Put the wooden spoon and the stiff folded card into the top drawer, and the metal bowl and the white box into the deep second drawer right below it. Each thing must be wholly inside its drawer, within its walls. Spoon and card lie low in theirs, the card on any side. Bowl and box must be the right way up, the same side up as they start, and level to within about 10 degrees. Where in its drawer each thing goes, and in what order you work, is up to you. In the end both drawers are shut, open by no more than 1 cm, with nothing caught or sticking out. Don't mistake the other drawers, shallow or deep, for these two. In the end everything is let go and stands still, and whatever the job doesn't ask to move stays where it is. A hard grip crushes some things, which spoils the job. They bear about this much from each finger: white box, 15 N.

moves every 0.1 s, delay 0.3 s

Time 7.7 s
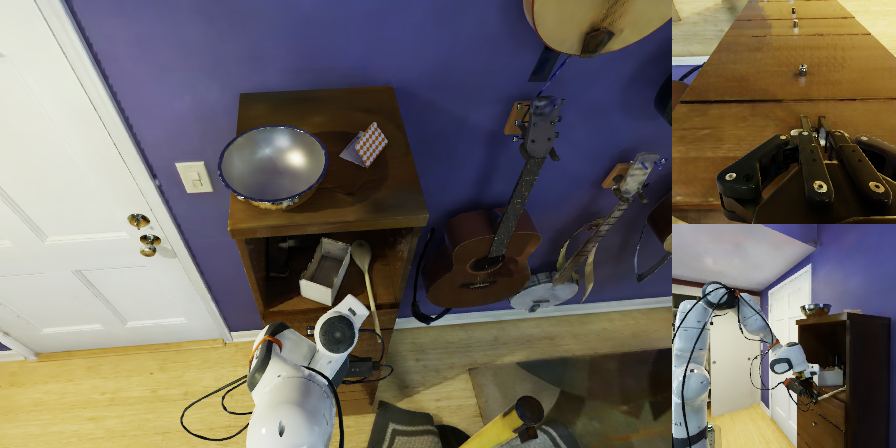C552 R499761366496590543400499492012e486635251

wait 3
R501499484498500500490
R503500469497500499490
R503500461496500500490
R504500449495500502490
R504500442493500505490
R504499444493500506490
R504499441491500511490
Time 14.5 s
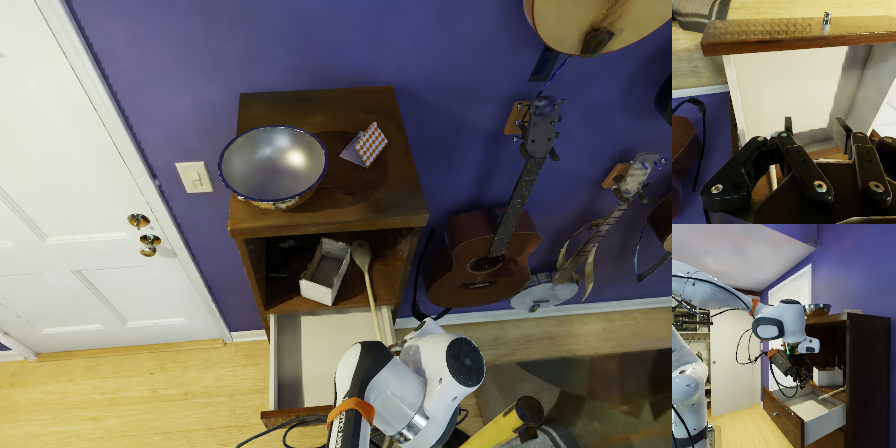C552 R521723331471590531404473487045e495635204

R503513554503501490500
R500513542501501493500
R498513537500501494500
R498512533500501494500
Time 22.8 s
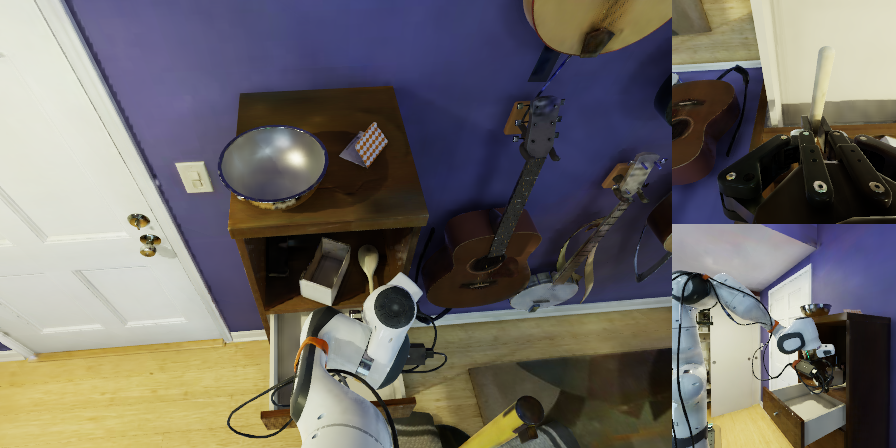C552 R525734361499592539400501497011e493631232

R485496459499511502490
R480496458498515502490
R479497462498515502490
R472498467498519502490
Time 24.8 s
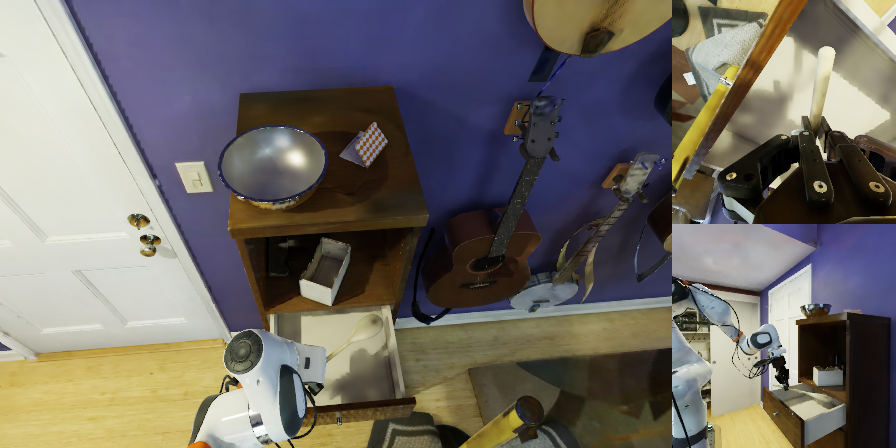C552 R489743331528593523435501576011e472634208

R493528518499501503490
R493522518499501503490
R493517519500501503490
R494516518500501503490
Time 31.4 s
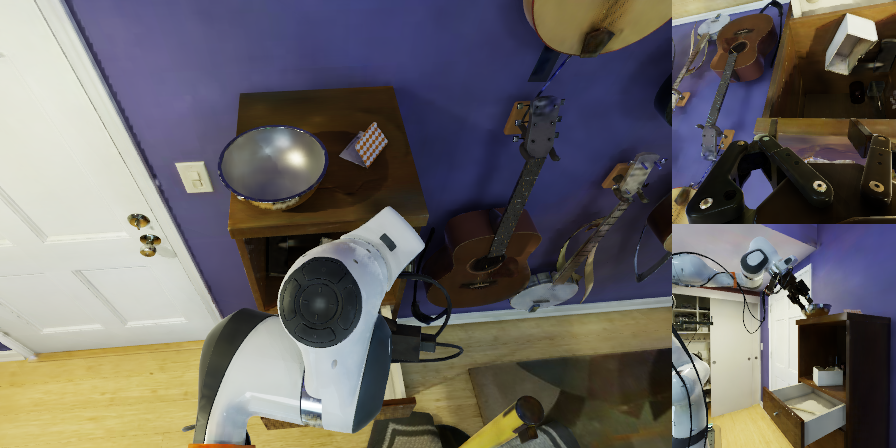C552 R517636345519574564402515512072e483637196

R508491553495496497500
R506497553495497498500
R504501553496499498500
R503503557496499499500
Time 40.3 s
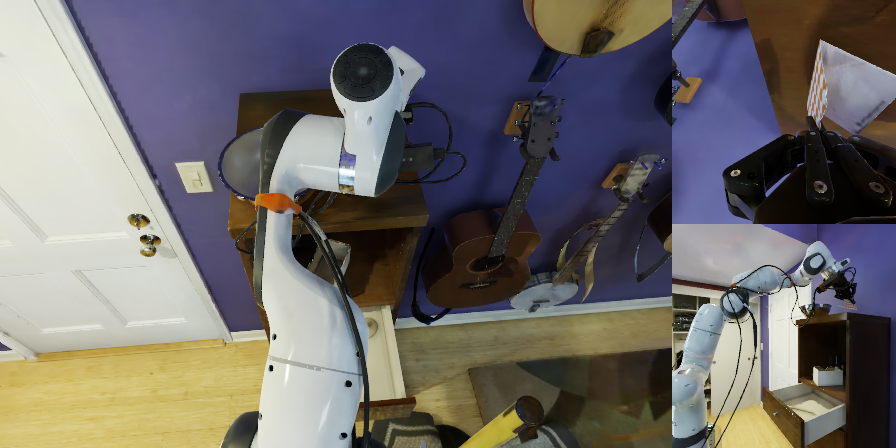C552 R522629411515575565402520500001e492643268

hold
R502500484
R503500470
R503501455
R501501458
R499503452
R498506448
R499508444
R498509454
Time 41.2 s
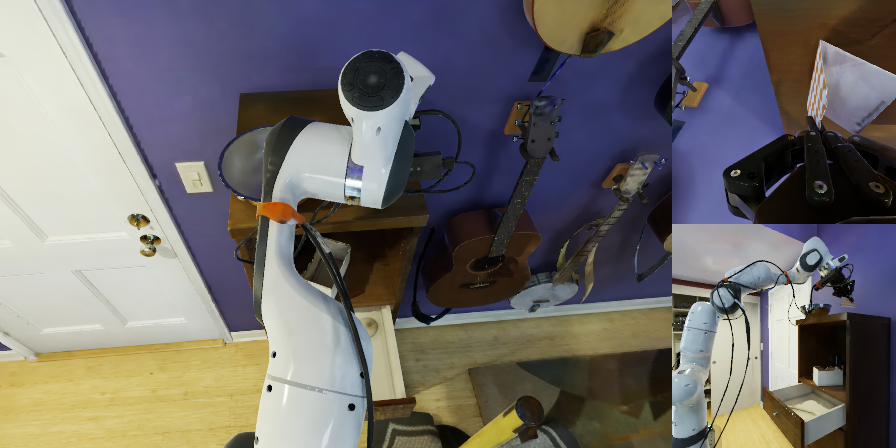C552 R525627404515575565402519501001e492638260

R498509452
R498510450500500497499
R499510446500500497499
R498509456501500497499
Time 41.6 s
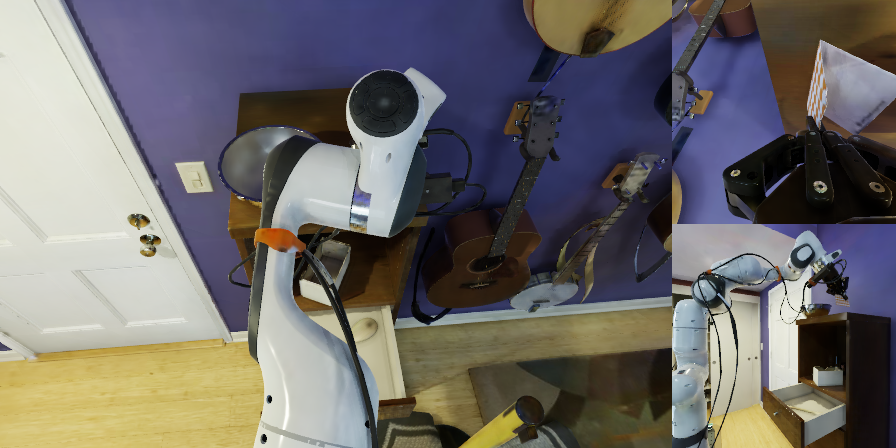C552 R526626392514575564402518501001e491634247

R498509454501499497499
R499509452501499497499
R500510447501499497499
R499509457501499497499
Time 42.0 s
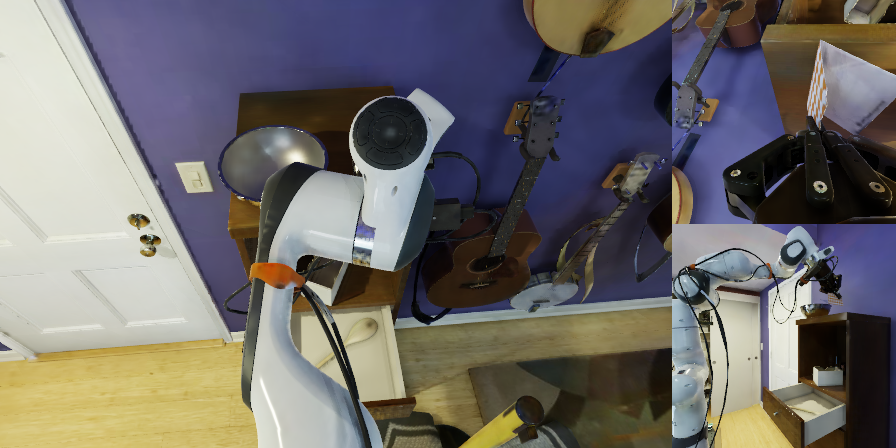C552 R526627380514576564402518501001e490631234

R499510455501500497499
R499512454501500496499
R500514449500501496499
R500513459500500496499
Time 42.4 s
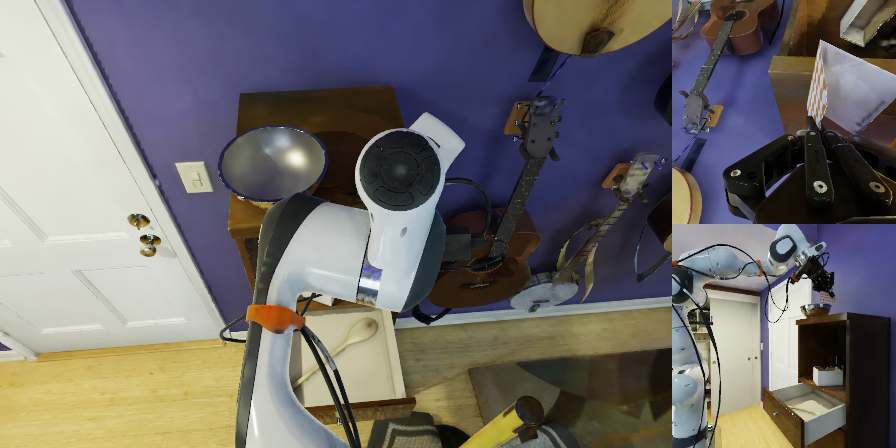C552 R527627368514576564402517501001e490631222

R500522460499503496499
R501532460498506496499
R502540458496508495499
R499547465496512495499
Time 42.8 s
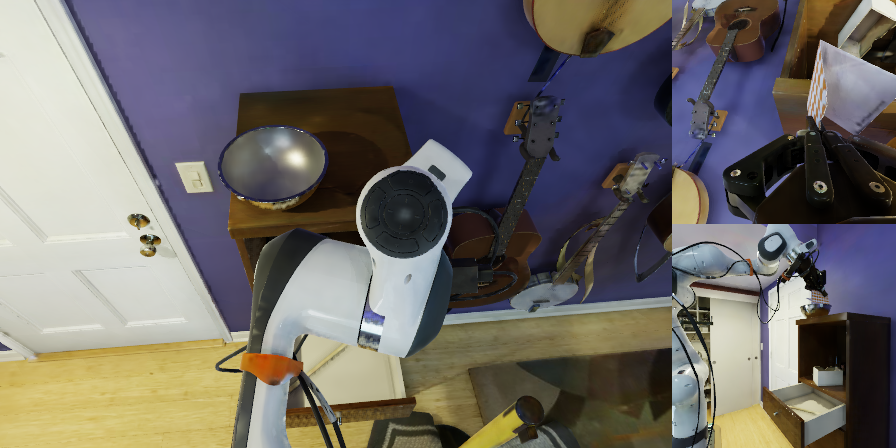C552 R528627357515575564402518501001e489632212

R497552473496514494499
R496555481495515494499
R497543488497511494499
R499543491498512494499
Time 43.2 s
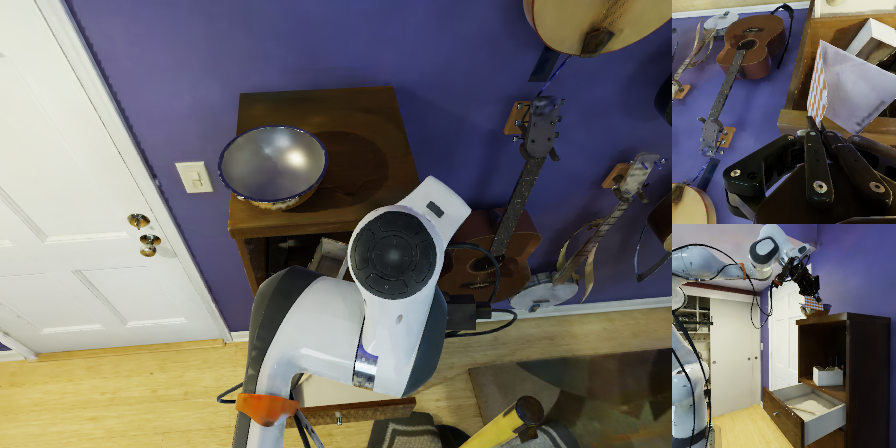C552 R529637348520578559402520507001e487634204

R500544492498513493499
R500549492497515493499
R499539493498512494499
R499539494498512494499
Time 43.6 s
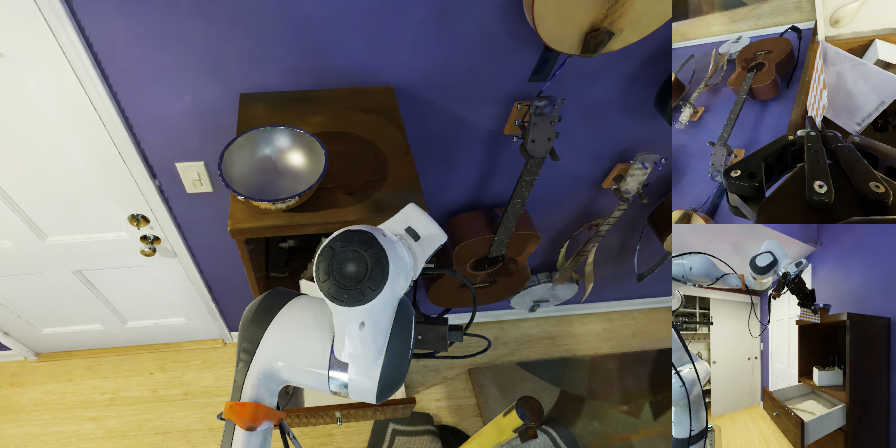C552 R529650345528581551404523516001e483635201

R501541494497512493499
R501548495496514492499
R501539497498511493499
R501540498498511493499
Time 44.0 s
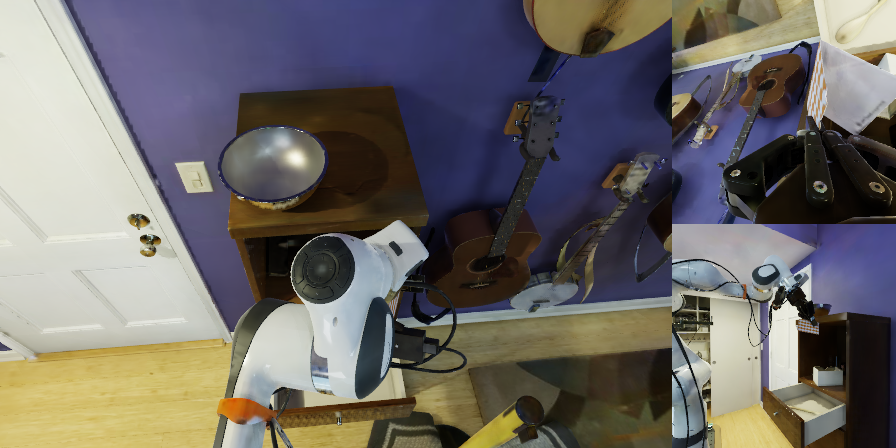C552 R528661344535583543407526525001e480635202

R502542498497512493499
R502548498496514492499
R501538499497511493499
R502540499497511493499
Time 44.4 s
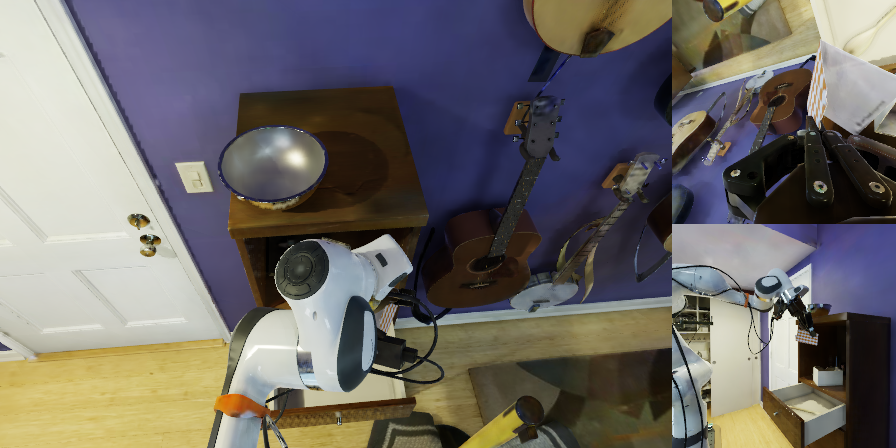C552 R528673343542584535411531534001e478634204

R502541498497512493499
R503547496496513493499
R502538496496510493499
R502539496496509494499
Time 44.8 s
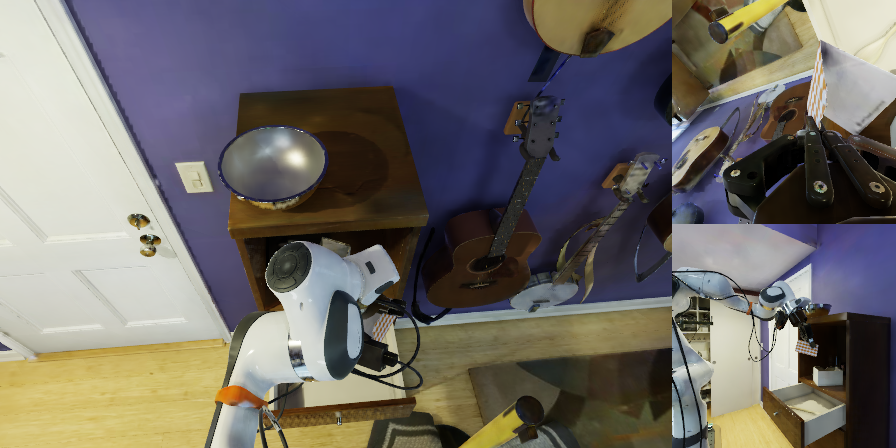C552 R528685343548584526416535542001e476633208

R502541495497509494499
R502546494497510493499
R501537494498507493499
R501539495498505494499
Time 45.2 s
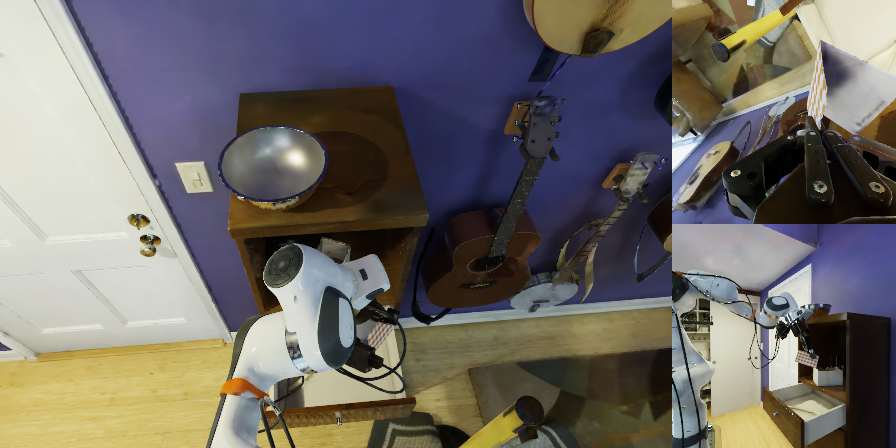C552 R528696343552584517421539548001e476632214

R501541495499503495499
R502546495500503495499
R501537497501502495499
R501539497502500495499
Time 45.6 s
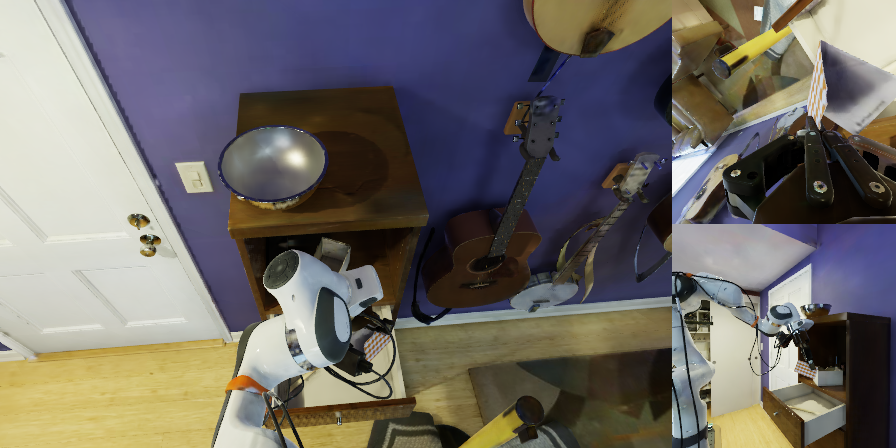C552 R528708342554583510426542552001e477632219

R500542498502499496499
R500548497502499496499
R500539496502499496499
R499541497502499496499
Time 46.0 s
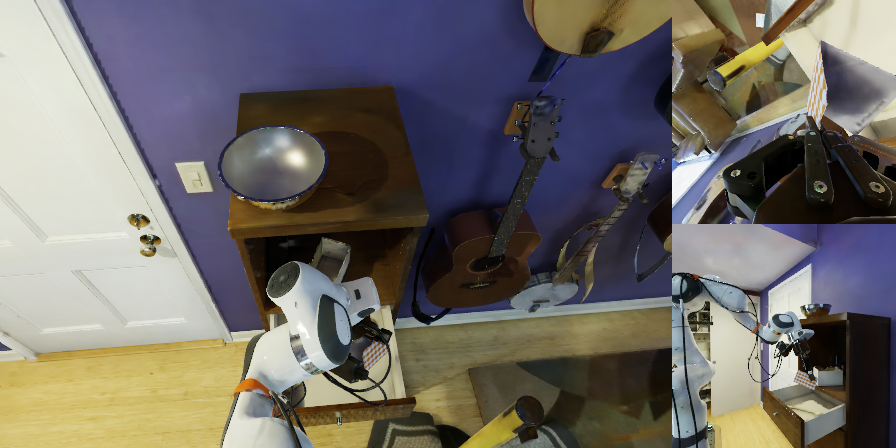C552 R529719341555583507428544553001e478631223

R499542497502499496499
R498548496502498497499
R497539497502498497499
R497541497502498498499
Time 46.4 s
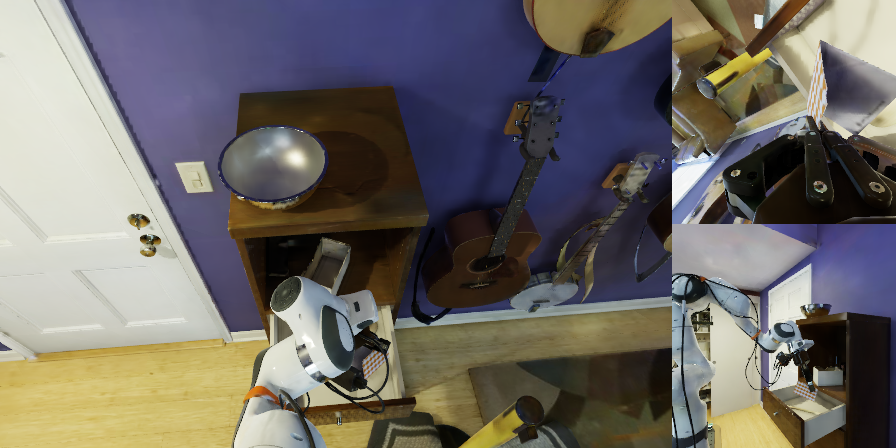C552 R529731341556583507428544554001e480631227

R497539497502498498499
R496539497502498498499
R496537496502498498499
R495528497502498498499
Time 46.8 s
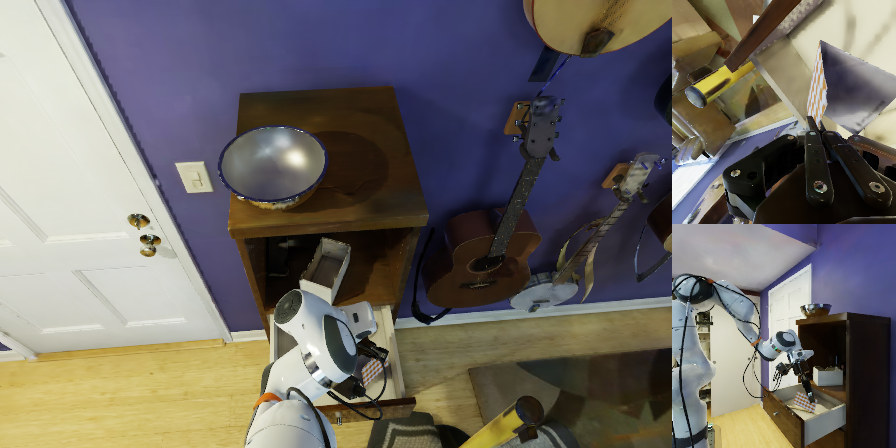C552 R530742341557582506429545554001e482631233

R495524497503498498499
R494520498503498498499
R494518497503498498499
R494517497502497499499
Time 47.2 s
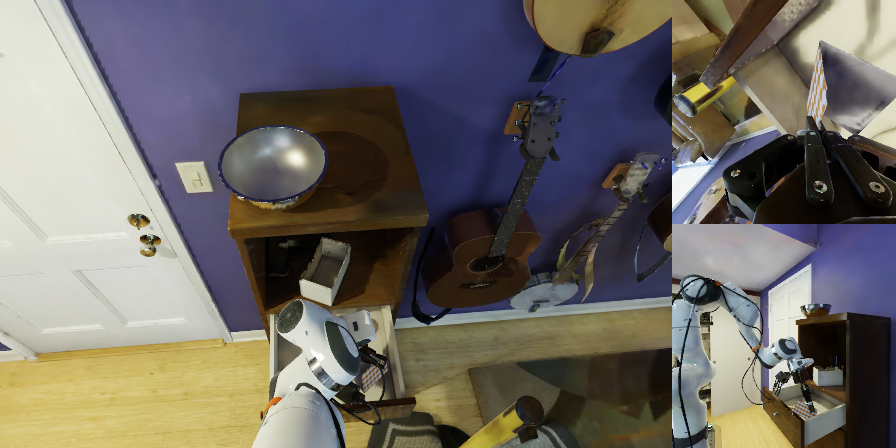C552 R530751340557582506429545554001e485632238

R494516497502497499499
R494516496502497499499
R494516496502498499499
R493515496502498499499
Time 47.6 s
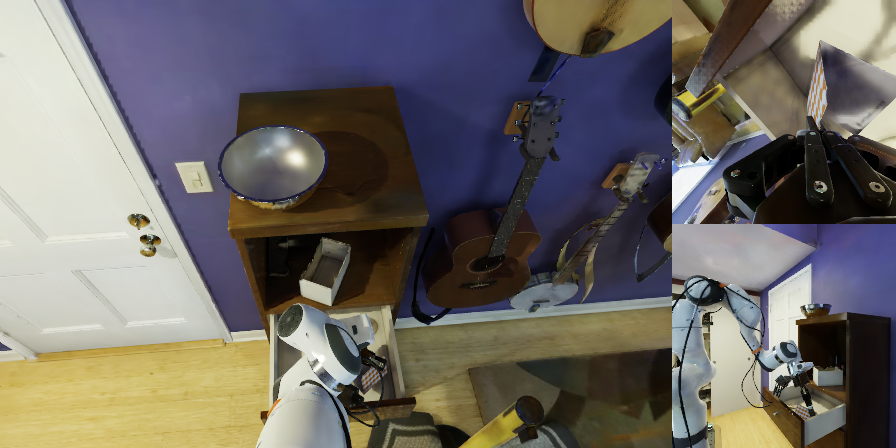C552 R530755341558582506430546554001e486632241

R493512497502497499499
R493508497502497499499
R493506497503497499499
R493504498503497499499
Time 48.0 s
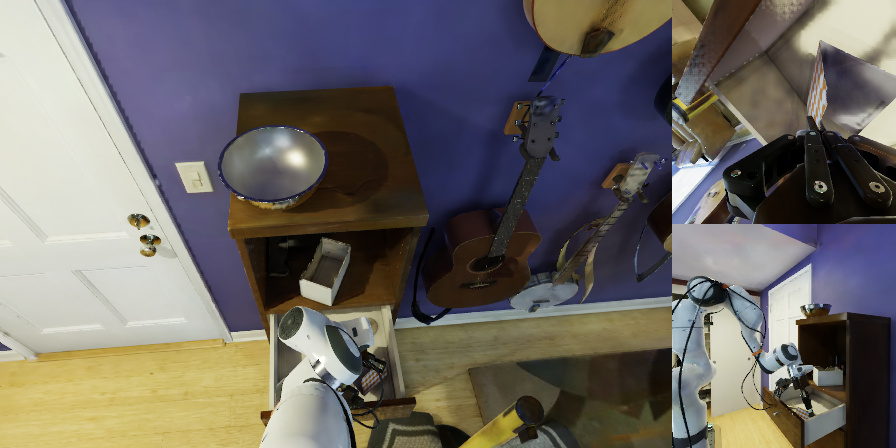C552 R530758340558582506430546554001e488633243

R494504497503497499499
R494504496
R496502495
R498499497
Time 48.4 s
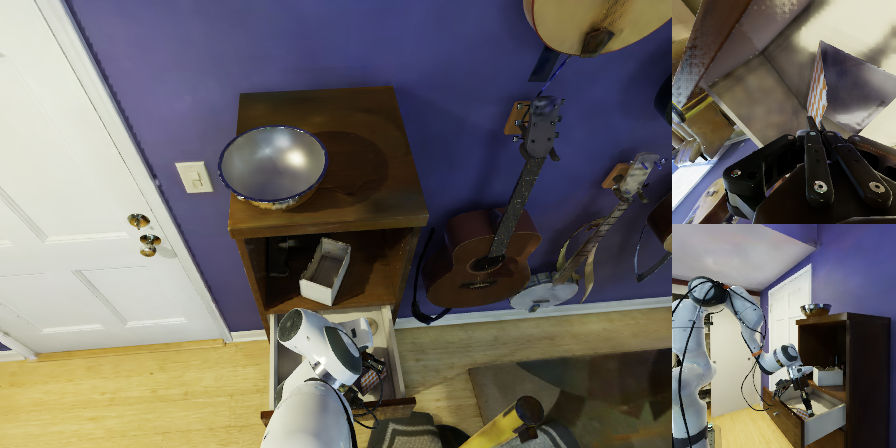C552 R530759341558581507429545554001e488633244

R500497498
R501496498
R501496499
R501497499
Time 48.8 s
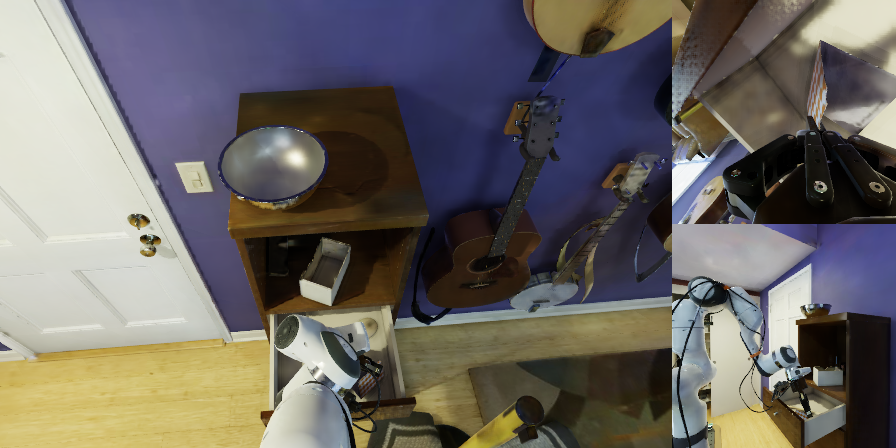C552 R528761340558581509428545553001e488633244

hold
hold
hold
hold
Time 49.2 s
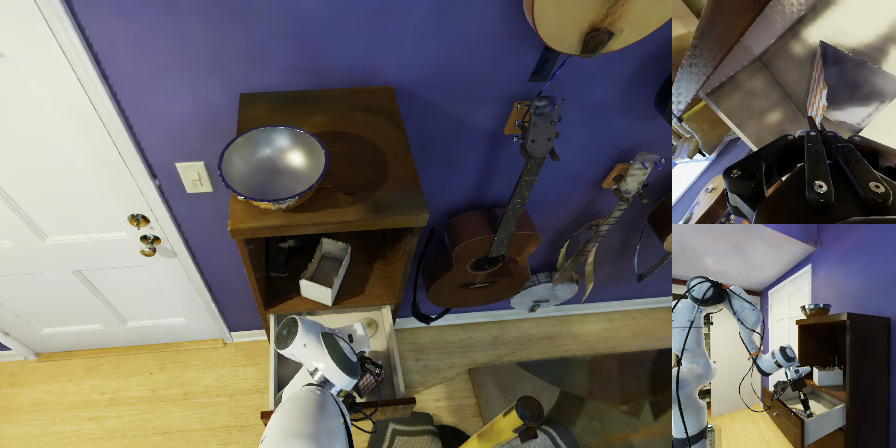C552 R529760340558581509429545554001e487632243

hold
R500501501499500500534
R500501501499500500534
R500501501499500500532
R500501501499500500522
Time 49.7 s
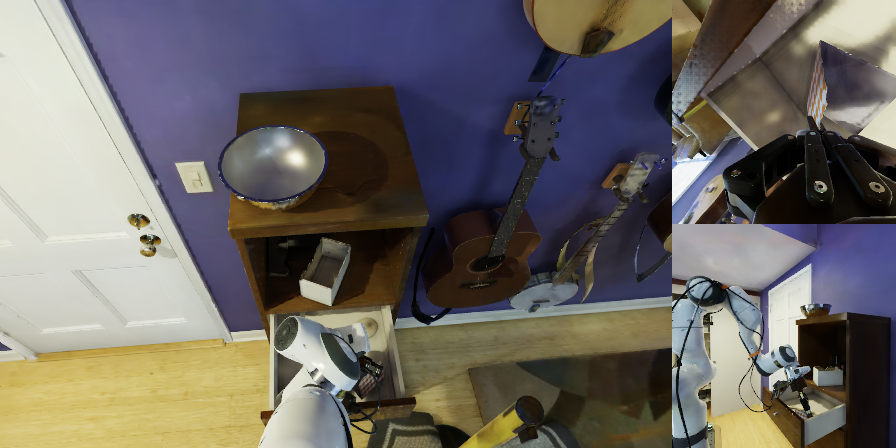C552 R529760339558581510429545554001e487632242

R500501501499500500513
hold
hold
hold
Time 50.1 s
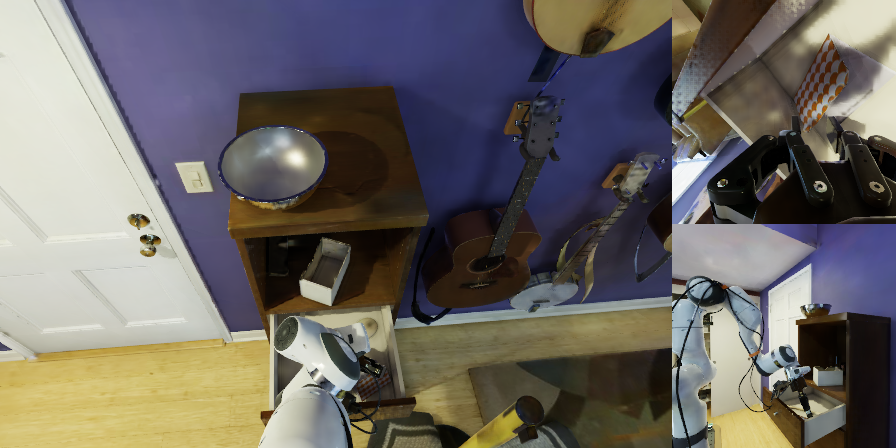C552 R529760339558581510429545554033e487632242

hold
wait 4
R500477501
R499454500
R497436495500498503465
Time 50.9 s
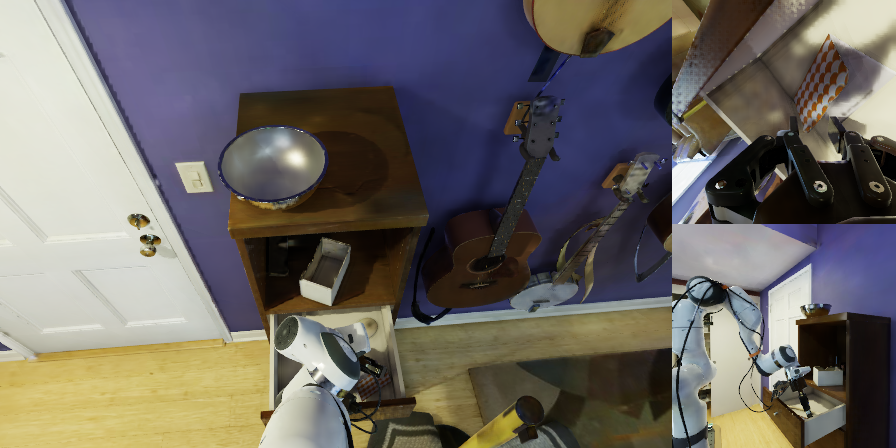C552 R529760340558581509429545554035e487632242

R495425489501496505465
R492438477501491509468
R489456467501488514479
R487477460501485517489
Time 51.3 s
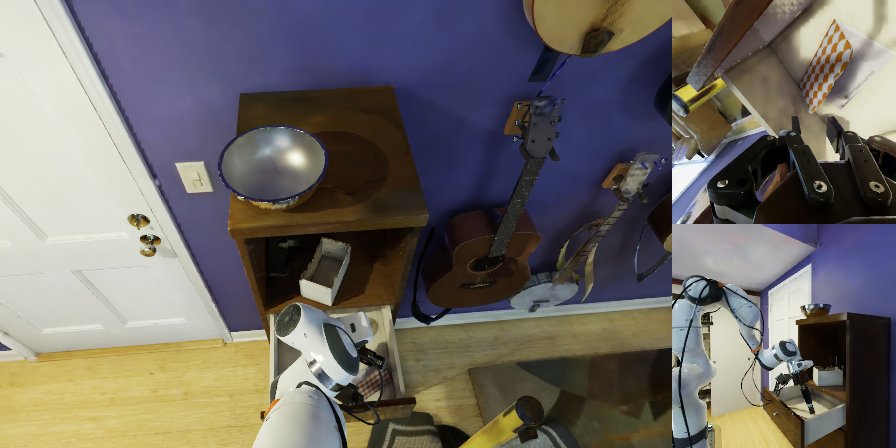C552 R529750341556582508427545552026e485632237

R485490458502484519500
R484496460503483520500
R483497462503483521500
R482497463504482521500
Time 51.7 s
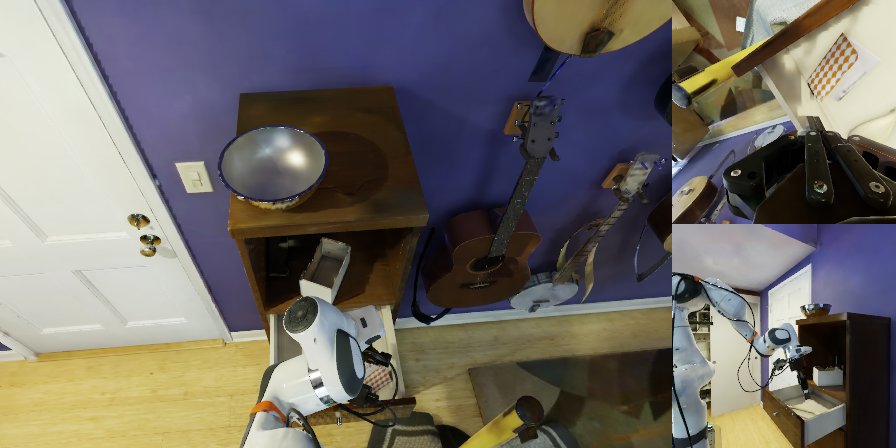C552 R527737335543589511416535542000e480631221

R481497464504483521500
R479497463503483521500
R478497463502483521500
R477497464502483522500
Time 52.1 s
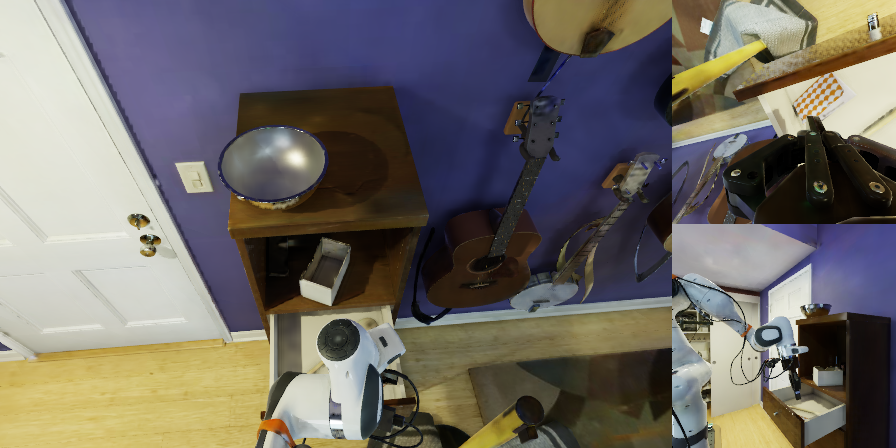C552 R524737325522596515405517527000e482633207

R478497465502483522500
R478503466503483522500
R477508468503483522500
R480523478503488517500
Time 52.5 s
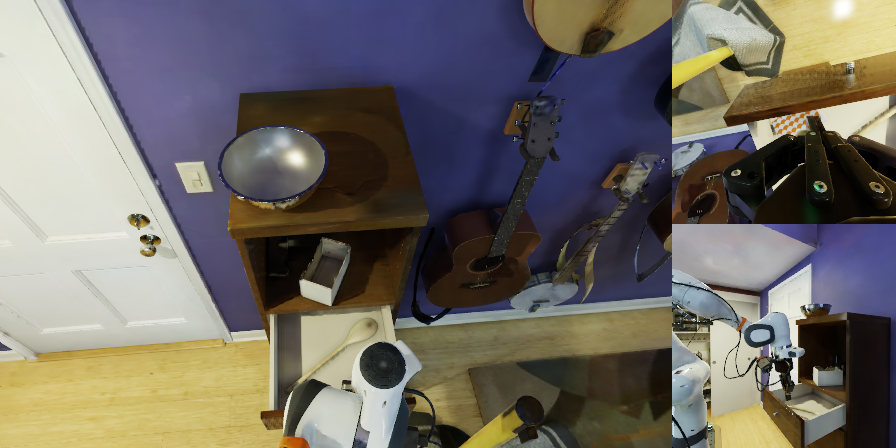C552 R520737315499599516401497510000e487637196

R483535488503493512500
R486543496502496508500
R489537512503499505500
R493528524502500503500
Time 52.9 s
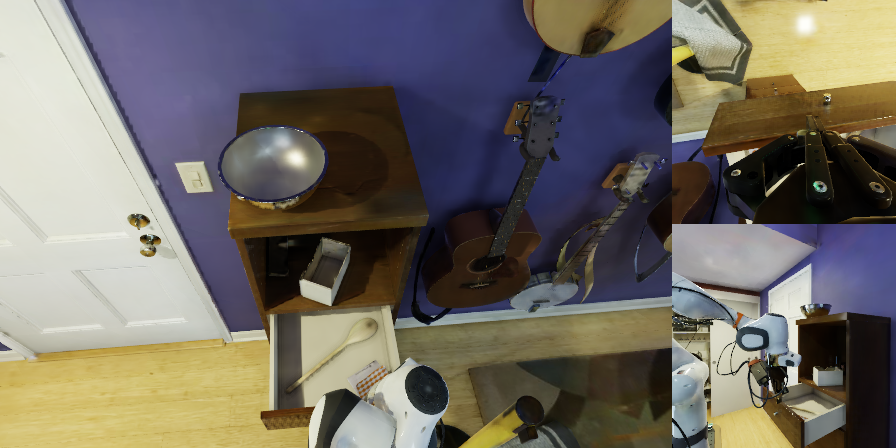C552 R517740306478597513402479494000e492639191

R494517538503502504500
R496510547505503506500
R499505546505504506500
R501503551506504507500
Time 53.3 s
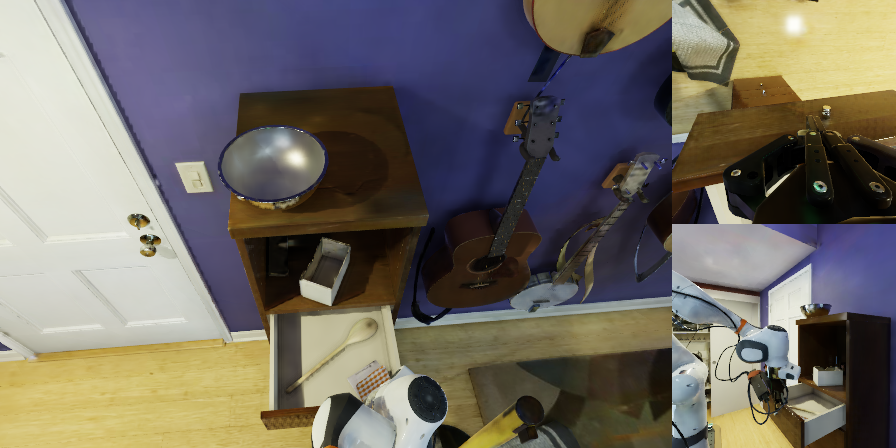C552 R512750309472595514404473491000e496637197

R501502554506505508500
R501502552507505508500
R501502555507505508500
R501502556507505508500
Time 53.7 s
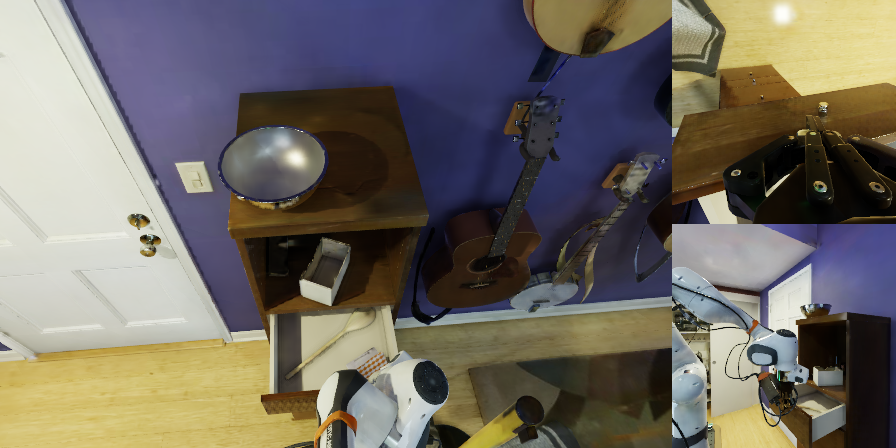C552 R511751320465592518406466492000e500634209

R502501553506505507500
R503502555506505507500
R503501556506506507500
R504501552506505507500
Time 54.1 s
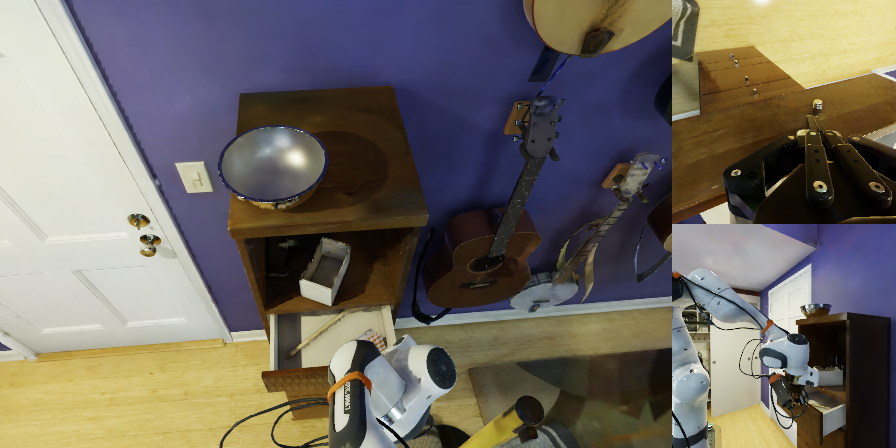C552 R509750332457587524410457492000e501633221

R504501552506505507500
R505501550505505507500
R505501546504504506500
R506501539503504505500
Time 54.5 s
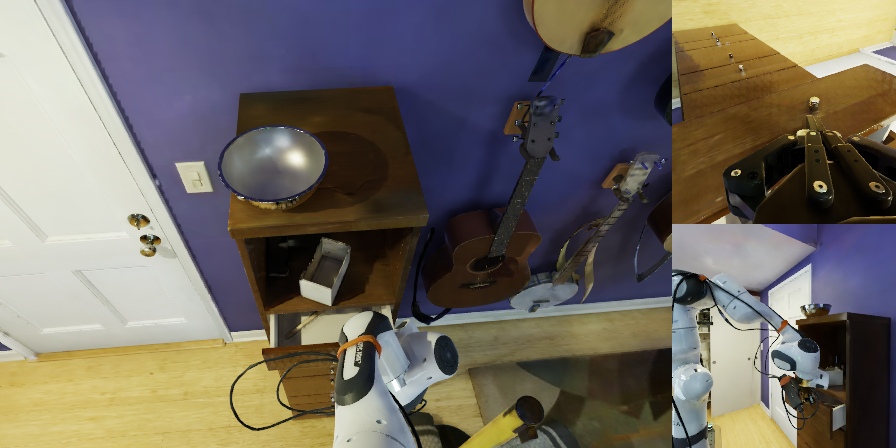C552 R507751346450581531414450492000e498632235

R507501533503503503500
R507501528502503502500
R507501523501503501500
R508501519501504501500
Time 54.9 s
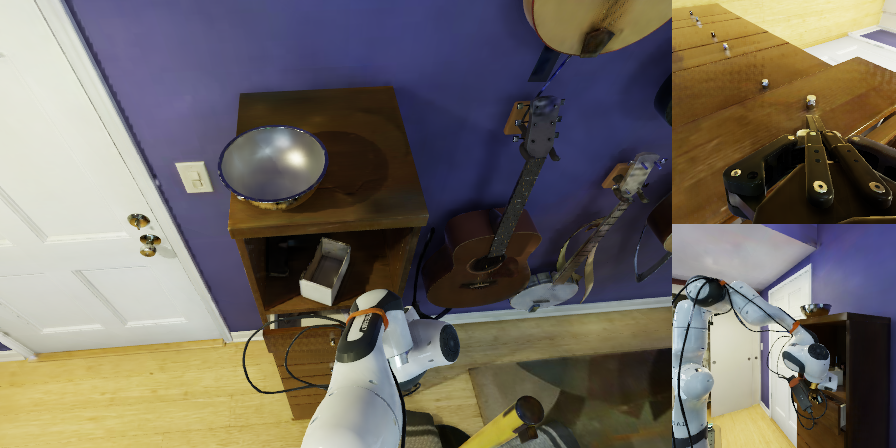C552 R506750358445575536418444491000e493634248

R508501515501504500500
R508501513501503500500
R508501513500503500500
R507501513500503500500
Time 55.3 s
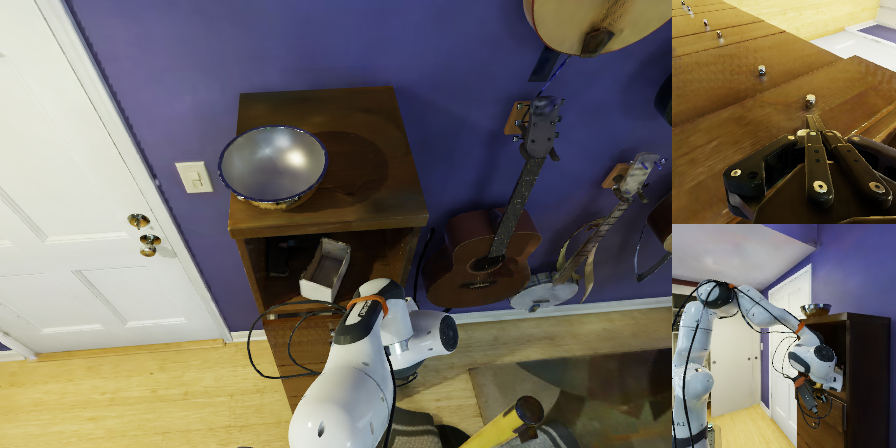C552 R506750363444574537419442491000e490636255

R507501514500503500500
R507501511500504500500
R508501508500504500500
R508501506500504500500
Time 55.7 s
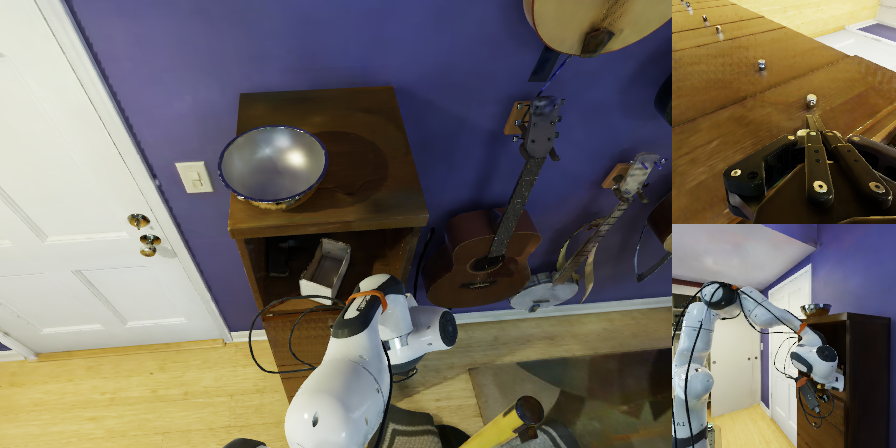C552 R506751366443574537419442490000e489637257

R508500505500504500500
R508500505500504500500
R508500505500504500500
R508500505500504500500
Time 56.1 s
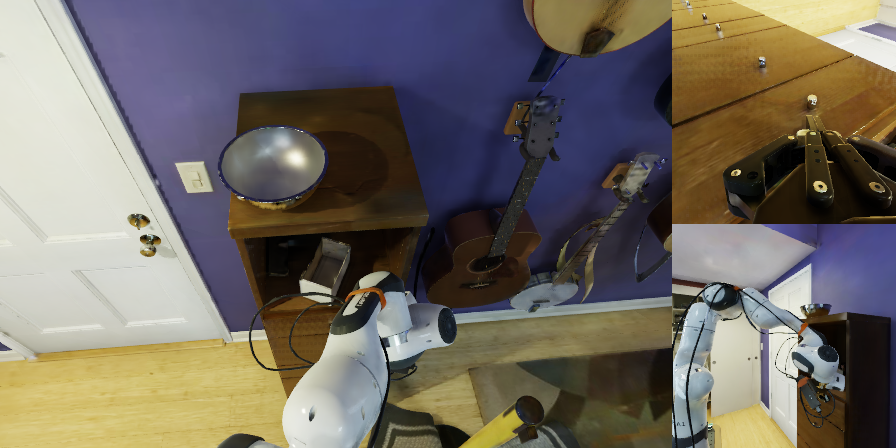C552 R506751367443574537419442490000e488637258

R507500505500503500500
R506499505
R505499505
R504499505
R503498505
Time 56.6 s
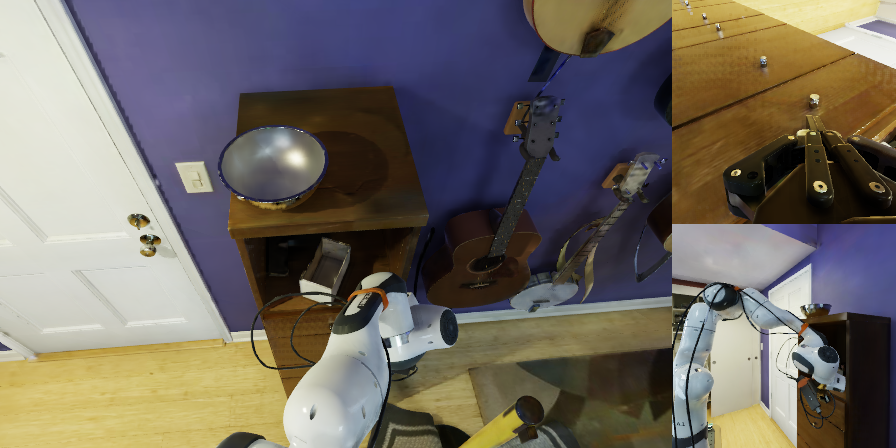C552 R506751367443573538419442492000e488638259

R502498505
R502498505
R502498505
R502498504
R502498505
R502498505
R502498505
R502498505
R503508493501501499535
R504518482501501499535
R504523474501501499532
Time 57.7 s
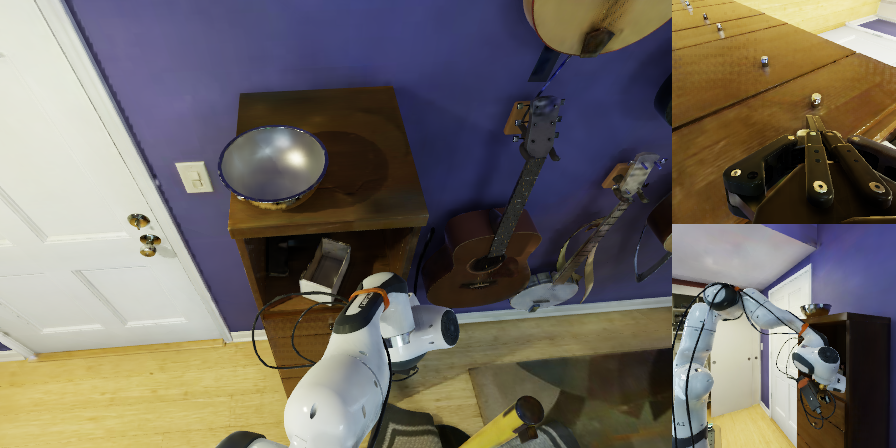C552 R507751367444573538419442492000e489638259

R498534469500499499522
R493542466500498500513
R490542469
R488546477
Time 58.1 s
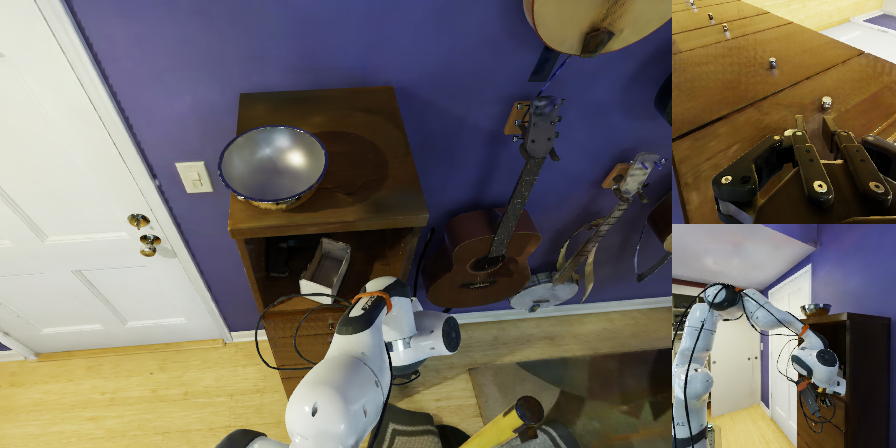C552 R509755366445574540418442494026e488638260

R486549485499497499500
R486546490499497499500
R485549493498497499500
R486549496498497499500
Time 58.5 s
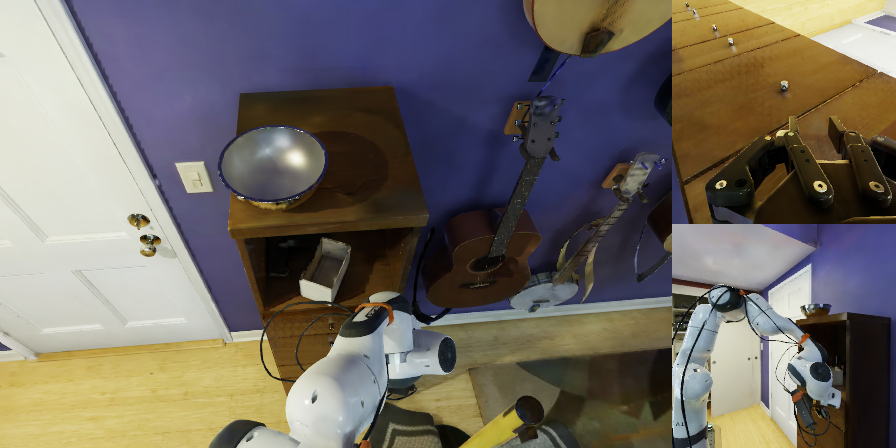C552 R508766361445573540419442494035e487640264

R488545498499497499500
R486542506499496499500
R483538513500496499500
R482532515500496500500
